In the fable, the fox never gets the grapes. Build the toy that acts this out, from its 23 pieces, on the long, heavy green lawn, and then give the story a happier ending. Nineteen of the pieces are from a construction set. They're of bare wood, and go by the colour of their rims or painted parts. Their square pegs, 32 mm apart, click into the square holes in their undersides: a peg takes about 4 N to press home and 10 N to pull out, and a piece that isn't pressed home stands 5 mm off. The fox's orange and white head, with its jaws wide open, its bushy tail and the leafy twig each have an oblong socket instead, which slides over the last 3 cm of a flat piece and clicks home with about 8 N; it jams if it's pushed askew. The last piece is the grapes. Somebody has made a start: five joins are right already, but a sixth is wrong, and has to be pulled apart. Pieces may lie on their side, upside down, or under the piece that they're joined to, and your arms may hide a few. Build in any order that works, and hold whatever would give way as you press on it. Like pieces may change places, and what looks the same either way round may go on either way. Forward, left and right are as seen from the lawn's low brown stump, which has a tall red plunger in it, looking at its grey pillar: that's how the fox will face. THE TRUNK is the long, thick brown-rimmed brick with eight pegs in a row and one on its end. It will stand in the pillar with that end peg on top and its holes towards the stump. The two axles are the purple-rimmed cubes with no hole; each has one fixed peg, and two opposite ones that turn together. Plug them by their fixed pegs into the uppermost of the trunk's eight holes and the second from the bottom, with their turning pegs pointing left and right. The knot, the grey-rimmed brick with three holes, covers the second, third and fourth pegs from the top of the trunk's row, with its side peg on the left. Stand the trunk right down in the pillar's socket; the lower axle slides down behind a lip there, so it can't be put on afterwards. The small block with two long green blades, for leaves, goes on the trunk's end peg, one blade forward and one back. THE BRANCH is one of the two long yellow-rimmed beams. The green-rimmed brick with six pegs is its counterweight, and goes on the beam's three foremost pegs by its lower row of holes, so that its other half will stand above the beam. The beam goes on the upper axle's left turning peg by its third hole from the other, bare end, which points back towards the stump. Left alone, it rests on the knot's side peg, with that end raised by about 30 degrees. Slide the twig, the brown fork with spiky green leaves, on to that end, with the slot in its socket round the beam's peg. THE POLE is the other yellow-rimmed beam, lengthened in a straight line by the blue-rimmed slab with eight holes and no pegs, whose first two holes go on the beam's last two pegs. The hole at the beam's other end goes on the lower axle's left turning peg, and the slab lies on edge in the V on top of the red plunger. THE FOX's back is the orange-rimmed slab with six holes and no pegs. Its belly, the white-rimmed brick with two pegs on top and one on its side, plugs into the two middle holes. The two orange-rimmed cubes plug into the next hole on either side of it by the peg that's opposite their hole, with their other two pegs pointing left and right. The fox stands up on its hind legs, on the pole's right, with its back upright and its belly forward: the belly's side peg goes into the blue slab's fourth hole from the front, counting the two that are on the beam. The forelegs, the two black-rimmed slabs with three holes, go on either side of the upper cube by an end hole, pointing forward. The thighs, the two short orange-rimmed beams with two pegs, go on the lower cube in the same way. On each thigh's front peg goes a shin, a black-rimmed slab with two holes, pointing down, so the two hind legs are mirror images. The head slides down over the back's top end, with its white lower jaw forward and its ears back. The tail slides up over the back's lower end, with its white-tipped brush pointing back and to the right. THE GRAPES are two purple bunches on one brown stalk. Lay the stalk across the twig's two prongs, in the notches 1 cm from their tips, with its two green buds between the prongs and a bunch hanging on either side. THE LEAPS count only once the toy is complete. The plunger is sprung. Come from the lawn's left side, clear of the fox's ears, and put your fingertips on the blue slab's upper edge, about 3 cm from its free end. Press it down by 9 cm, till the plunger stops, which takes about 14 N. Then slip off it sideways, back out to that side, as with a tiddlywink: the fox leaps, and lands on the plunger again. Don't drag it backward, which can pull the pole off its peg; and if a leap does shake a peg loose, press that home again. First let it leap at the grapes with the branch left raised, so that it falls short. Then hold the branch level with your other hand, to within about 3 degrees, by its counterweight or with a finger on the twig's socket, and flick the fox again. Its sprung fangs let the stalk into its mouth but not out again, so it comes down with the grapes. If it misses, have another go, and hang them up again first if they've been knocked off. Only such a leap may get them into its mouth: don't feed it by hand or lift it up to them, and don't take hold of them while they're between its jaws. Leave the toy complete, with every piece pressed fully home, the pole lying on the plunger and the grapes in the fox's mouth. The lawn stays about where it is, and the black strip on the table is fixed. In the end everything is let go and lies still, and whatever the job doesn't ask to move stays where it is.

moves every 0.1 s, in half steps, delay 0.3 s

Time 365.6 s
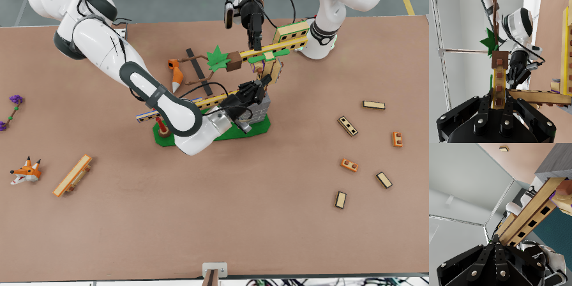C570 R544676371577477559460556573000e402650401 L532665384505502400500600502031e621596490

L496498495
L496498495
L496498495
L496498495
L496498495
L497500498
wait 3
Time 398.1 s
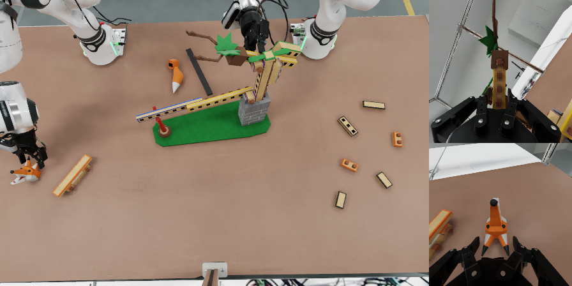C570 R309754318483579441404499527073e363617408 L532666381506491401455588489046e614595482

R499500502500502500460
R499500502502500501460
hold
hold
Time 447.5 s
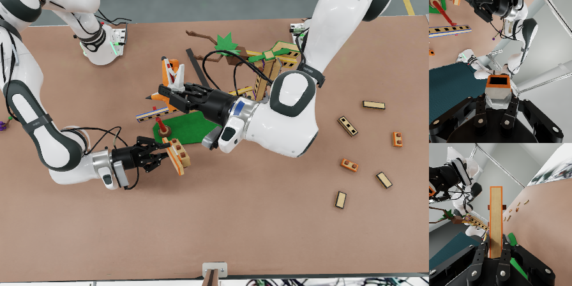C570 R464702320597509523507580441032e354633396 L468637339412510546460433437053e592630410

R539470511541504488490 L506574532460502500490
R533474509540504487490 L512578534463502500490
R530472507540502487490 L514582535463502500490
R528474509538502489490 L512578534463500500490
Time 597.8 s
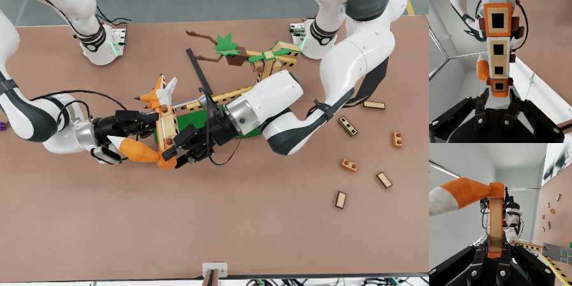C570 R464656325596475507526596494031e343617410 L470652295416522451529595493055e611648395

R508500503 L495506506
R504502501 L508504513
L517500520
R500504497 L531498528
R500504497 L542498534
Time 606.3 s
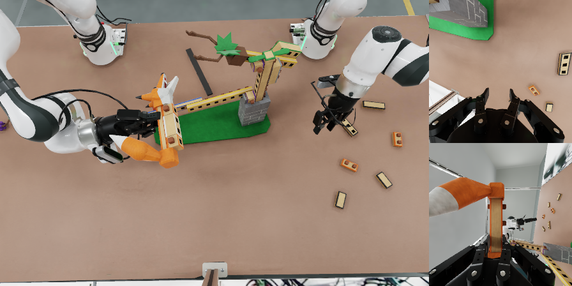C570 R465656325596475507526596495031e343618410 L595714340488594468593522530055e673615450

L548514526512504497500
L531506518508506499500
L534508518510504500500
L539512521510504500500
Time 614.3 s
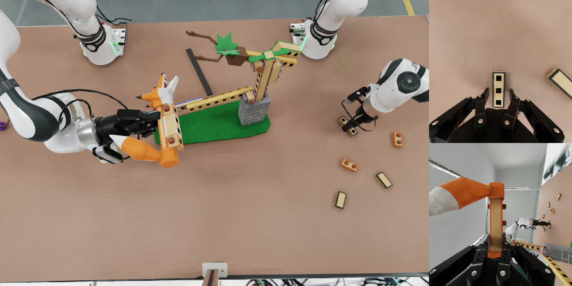C570 R465656325596475507526596495031e343617410 L644761365499600503586500551055e685626453

L499504494
L499504494
L499504494
L499504494
L498504496
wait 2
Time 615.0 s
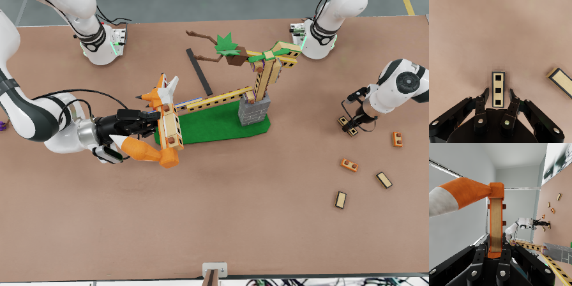C570 R465656325596475507526596495031e343617410 L645761365499600503586499551055e684626452

hold
hold
hold
L503498500498500499460
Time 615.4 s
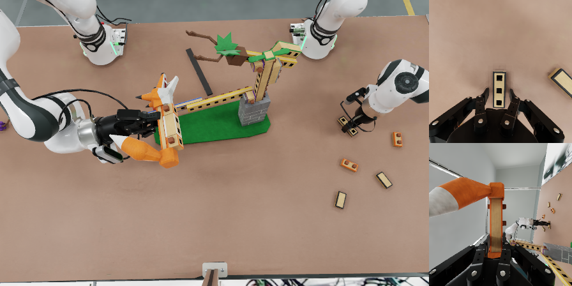C570 R465656325596475507526596495031e343617410 L644762364499600502586499551055e684627452

L503498500498500499460
L502498501500500500460
L500500503500500500463
L502500504500500500470
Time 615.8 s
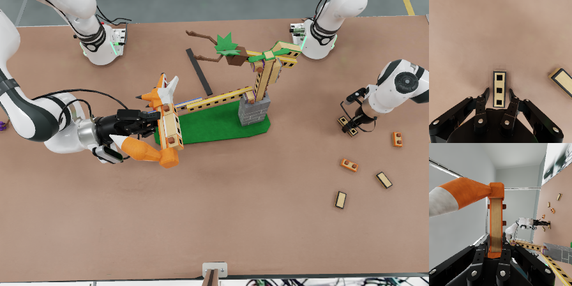C570 R465656325596475507526596495031e343617410 L644762364499600501586500552045e684627452

L502500504500500500470
L502500504500500500470
hold
hold
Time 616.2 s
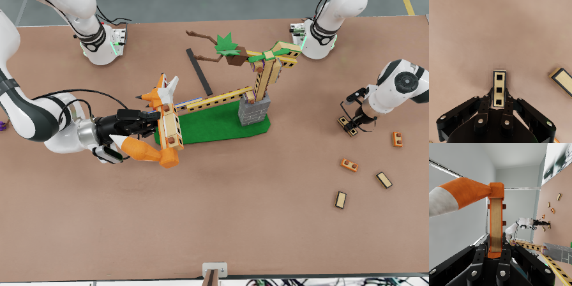C570 R465656325596475507526596495031e343617410 L644762364499600501586500552031e684626452

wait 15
R502504494498500506490 L500484503
R506508489499502512490 L499466502
R509514482496504522490 L487442498502498501490
R513520472496506532490 L473420492
R516522469494506538490 L450422487506492505490
R519522467493506540490 L430434483508490506490
R522524467493506540490 L417446478510486507490
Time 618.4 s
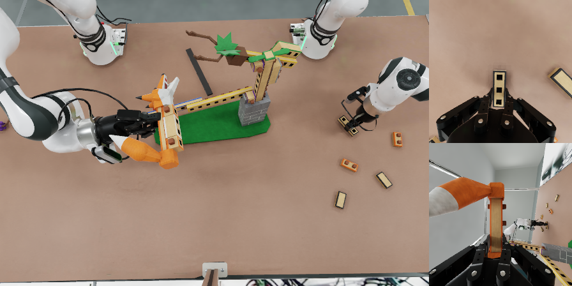C570 R465656324597478506522597494031e344616411 L644758363498600499585502552031e684626454

R524526468493506540490 L409454472510482507490
R523528465493506540490 L405458467510480510490
R520528463494508538490 L405456459510480510490
R516520469496506529490 L432464464508484506490
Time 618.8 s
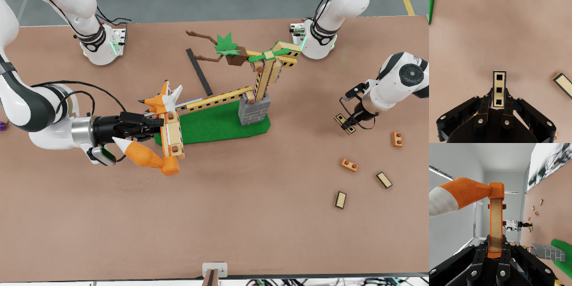C570 R467658321600495503505599491031e348613415 L634750361494600500583505556031e683623454

R514520468496506529490 L432462464508484506490
R512524467494506531490 L426460462508482509490
R514526461494508535490 L413456460509480512490
R512520467495506526490 L429460465508484509490
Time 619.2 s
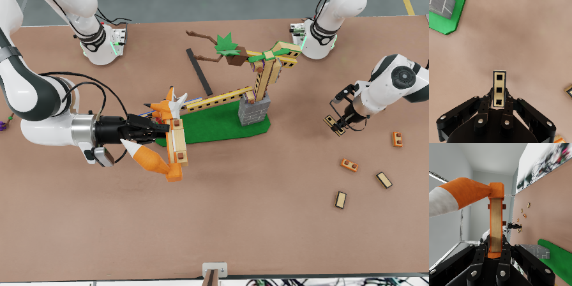C570 R469661318599511500489599489031e353610417 L622746358490600501578507562031e680623449

R515518466495506526490 L423460463508486509490
R513520465496506529490 L417458463509484512490
R513524460495508534490 L407454461510482513490
R512518464495508526490 L422460467509484512490e477502458
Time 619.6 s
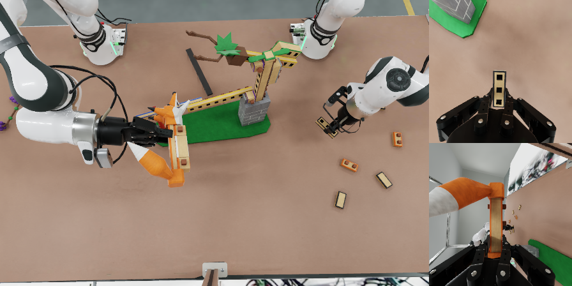C570 R471663315597524497476596487031e356609418 L612743355487599502574509567031e678623444

R513518465495508526490 L418458466509484512490e475502456
R512520464494508528490 L412458464509482512490
R513524460493508532490 L405456459509480514490
R512518464494506525490 L422462464509484512490
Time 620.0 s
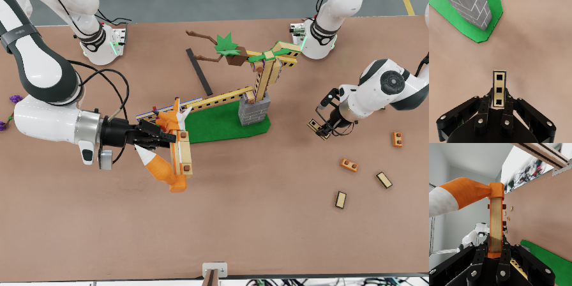C570 R472665312593537494463592487031e359609418 L602740351483599502569510572031e676623439

R512516467494506521490 L416460462508484513490
R512518467494506521490 L411460461509484514490
R509522464495508524490 L401460459508482516490
R508518469495506516490 L419466465508484513490
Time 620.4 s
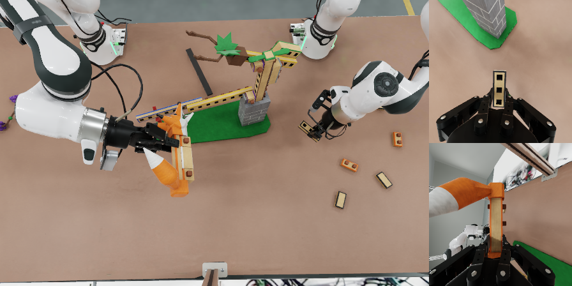C570 R474667309587549491451586486031e363609418 L592736348479598503564511576031e672623434

R512516471495506514490 L412466464508484516490
R510516473495504514490 L406464462510482517490
R507520470496504515490 L397460458510480520490
R508516473496504512490 L415466464510484517490
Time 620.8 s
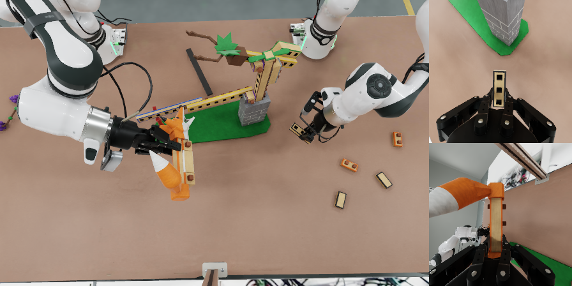C570 R474668307582556489443581486031e365609418 L582732344476597502559512580031e669623429

R510516477497504508490 L407466463510484517490
R508516479496502505490 L403464463508482519490
R507516480 L391460459509480522490
R506516479 L409468467510484520490
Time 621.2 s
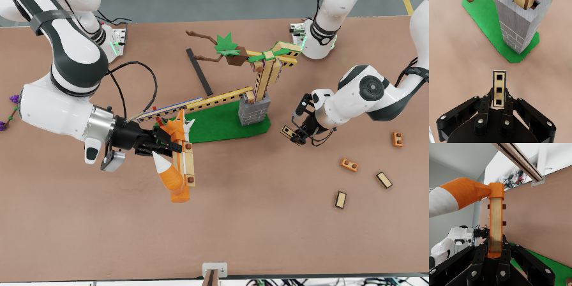C570 R474668306579560487439578487031e367609418 L572729341473596502552514584031e665624424

R507516480 L407468468511484518490
R507516480 L402466464512484521490
R507516480 L391462462512482521490
R507516480 L408468469511486518490
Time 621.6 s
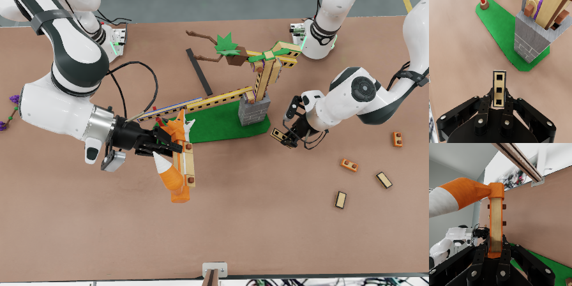C570 R475668306579560487439578487031e367609418 L562725337469595500546515587031e660624420

R507516480 L404468468511484518490
R509514482 L401466466513482520490
R511512486 L390462463512480521490
R508508489 L410470470511486518490
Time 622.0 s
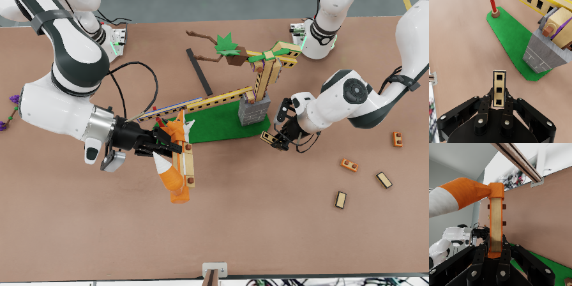C570 R474668305578561487438577486031e367610418 L551722333465594499540516590031e655625416

R503504492 L406470469513486520490
R501500496 L402468467513484520490
L391464462513482522490
L410472470513486520490
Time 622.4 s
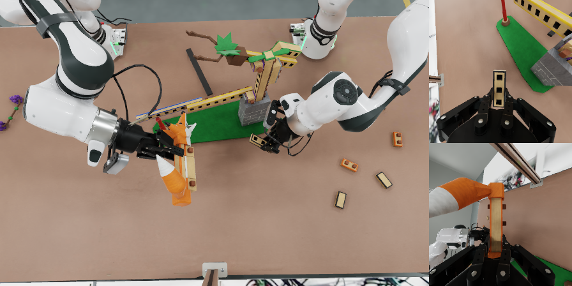C570 R475670304578561486437576486031e368611417 L541718329461592497533517593031e650626412

L404472471513484520490e449526465
L401470469513484520490e445526464
L392466464513482520490
L410472473512486517490
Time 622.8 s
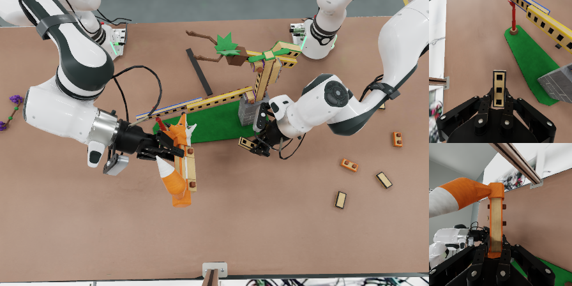C570 R476670303578561486437576486031e368611416 L531715326457590495527518595031e645628409

L406472472512484517490
L401472469514484518490
L393470463514482521490
L410478470514486518490
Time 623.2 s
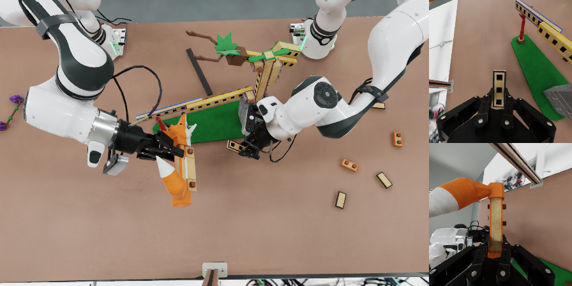C570 R476670303578561486437576486031e368611416 L519711322453588493519518597031e638629406

L406478472514486518490
L403478470514484518490
L393474466514482521490
L410480473514486518490
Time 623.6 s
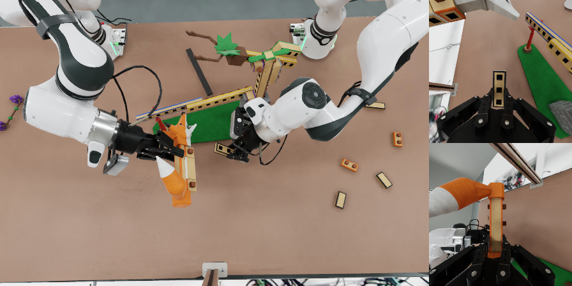C570 R475670303578561486437576486031e368611416 L509707318449586491511517598031e631631403

L408480473514486518490
L407482471514486518490
L407480471514484518490
L413480473514486518490
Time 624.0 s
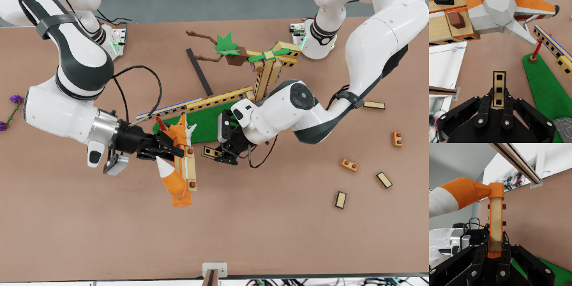C570 R475670303578561486437576486031e368611416 L498703315446583488504517599031e624634401

L422480477514488515490
L433482480514488515490
L445486484513490512490
L456494489513492512490
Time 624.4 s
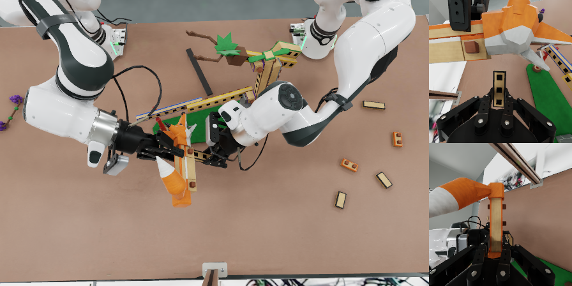C570 R476670303578561486437576486031e368611416 L489699311443581486498516599031e617636400

L468494493513494510490
L475494496513496510490
L478492499513496510490
L482490501514496508490
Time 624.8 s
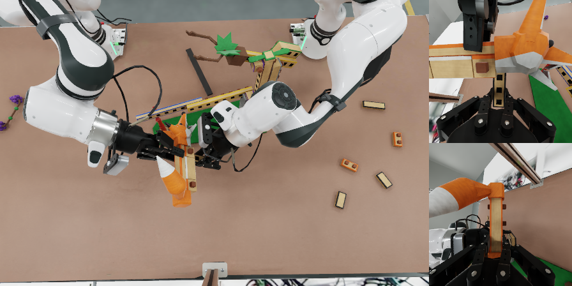C570 R476670303578561486437576486031e368611416 L484696309441579484493515599031e612638399

L482486504514496508490
L481488506512498507490
L480490510512498507490
L480494513512500507490
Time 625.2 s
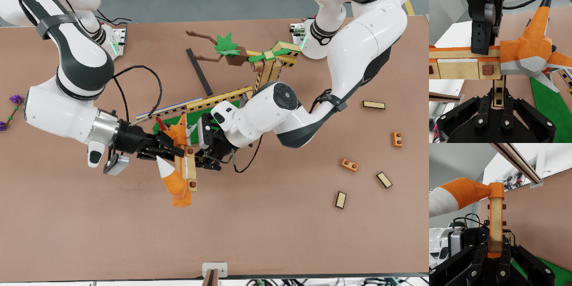C570 R476670303578561486437577486031e368611416 L484694307441579483492515599031e612638399

L480496513514500505490
L482498511514500505490
L482498511514500505490
L483498512514500505490
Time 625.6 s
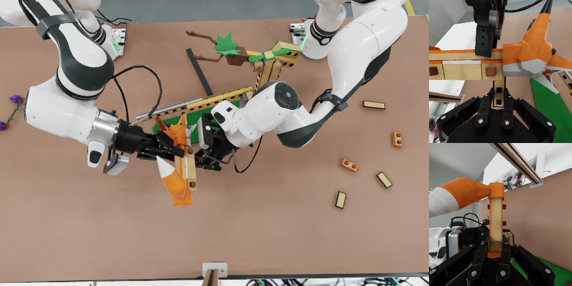C570 R476670303578561486437577486031e368611416 L484693307440578483491515598031e612638399

L483500512514500505490
L483500512514500505490
L483500512514500505490
L483500512514500505490
L483500512514500505490
L483500510509500504490
L486500505506500502490
L489502502
L493504500
L494506498
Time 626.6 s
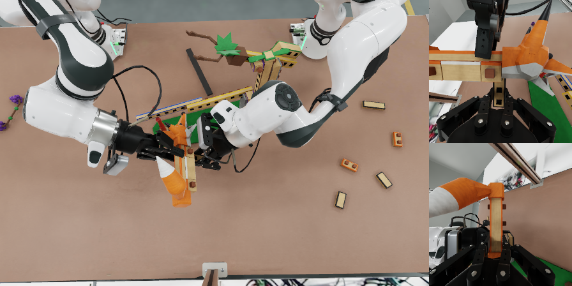C570 R476670303578561486437577486031e368611416 L483692308439578486490511599031e612638399

L495506496
L495506496
L497504498
L497502498
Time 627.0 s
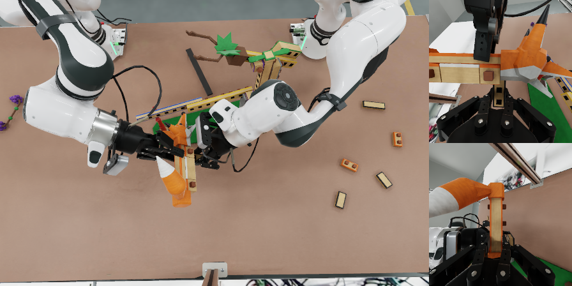C570 R476670303578561486437577486031e368611416 L482692309439578486491510599031e611638399

hold
hold
hold
hold
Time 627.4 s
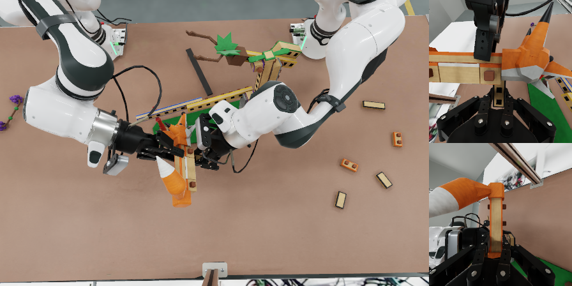C570 R476670303578561486437577486031e368611416 L482693309439578487490509599031e611639399

hold
L495496496
L493490492500500503490
L490482487
L488480486
L488480486498500503490
L490484487
L493490492
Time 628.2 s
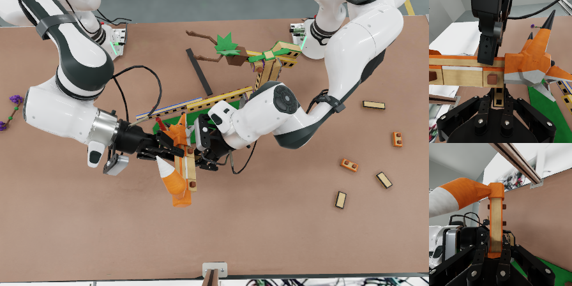C570 R476670303578561486437577486031e368611416 L481691308438577487490509599031e610640399

L496496495
hold
hold
hold
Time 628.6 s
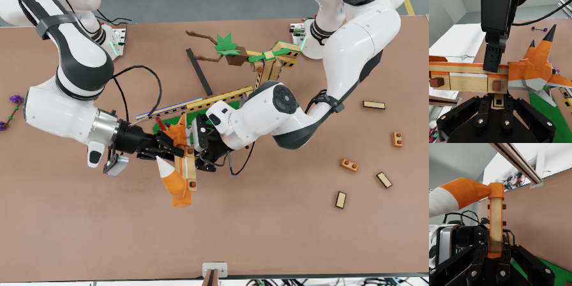C570 R476670303578561486437577486031e368611416 L479689306437577486489509599031e608640399

hold
L503498500
L503496500
L503498500
L503498500
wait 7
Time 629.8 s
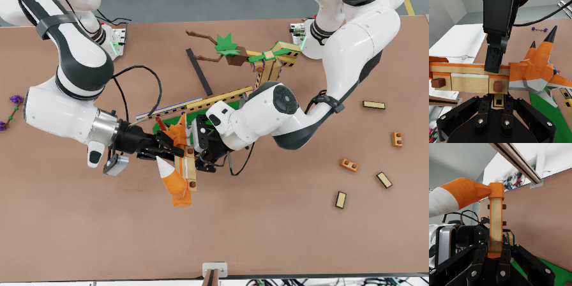C570 R476670303578561486437577486031e368611416 L479688306437576486489509599031e608641399

hold
hold
hold
hold
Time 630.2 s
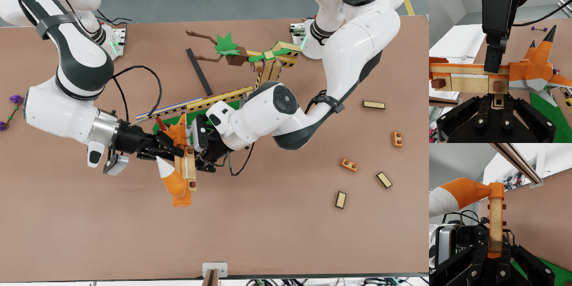C570 R476670303578561486437577486031e368611416 L479688306437576486490510599031e608641399

L503498502
L505496504
L505496504
L505496504
L505496504
L505496504
L504496505
L502498504
L501500506
L501502506
L501502506
L501502506
L501502506
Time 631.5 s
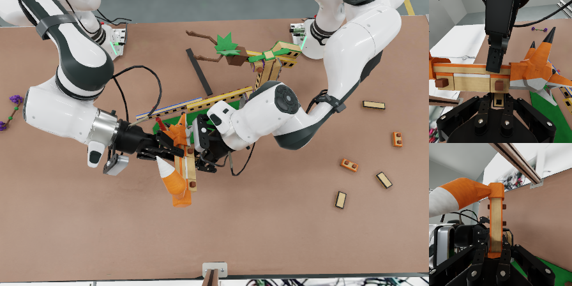C570 R476670303578561486437577486031e368611416 L480688305437576486490510599031e608640399

L501502506
L501502506
L502502504
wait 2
L502500501
L500500503
hold
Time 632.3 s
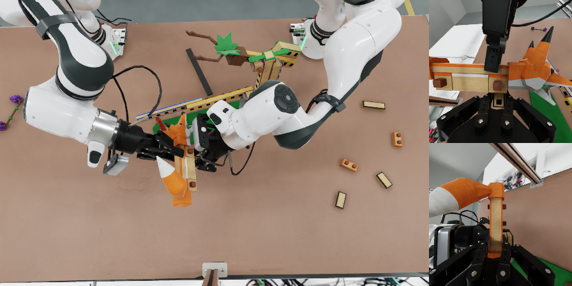C570 R476670303578561486437577486031e368611416 L480688306437577486490510599031e608640399

hold
hold
hold
hold
